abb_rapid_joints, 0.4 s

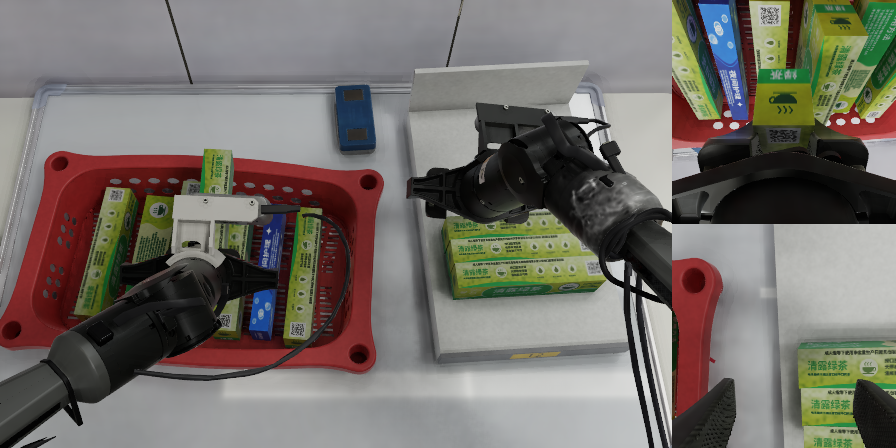R joints 26 96 -72 -2 50 26, 365 -159 164, 30 13 -95, -4 -99 -15, 65. L joints -42 87 -53 36 44 -62, 304 139 149, 53 4 -85, 5 100 8, 26. Camera 7 0 868, 43 -1 -90, -3 -100 0
T_ROB_R: MoveAbsJ [26.0,96.2,-71.7,-2.4,49.9,26.4], vmax, fine, tool0;
T_ROB_R: g_MoveTo 64.9;
T_ROB_L: MoveAbsJ [-42.0,86.8,-53.2,35.7,44.4,-62.2], vmax, fine, tool0;
T_ROB_L: g_MoveTo 26.3;

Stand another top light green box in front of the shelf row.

T_ROB_R: MoveAbsJ [35.1,104.0,-84.1,-4.3,56.4,34.3], vmax, fine, tool0;
T_ROB_R: g_MoveTo 65.4;
T_ROB_L: MoveAbsJ [-56.8,98.3,-60.0,49.4,51.5,-87.5], vmax, fine, tool0;
T_ROB_L: g_MoveTo 10.3;
